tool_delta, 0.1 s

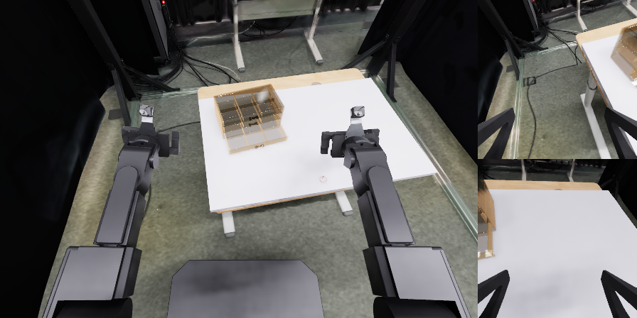R 311 517 385, 12 55 83, 99 -15 -4, 99. L -244 510 388, -8 53 84, 99 15 0, 99. Base. Camera 689, 0 86 50, 100 0 0

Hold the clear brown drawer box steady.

L500500500500500500500 B510499503
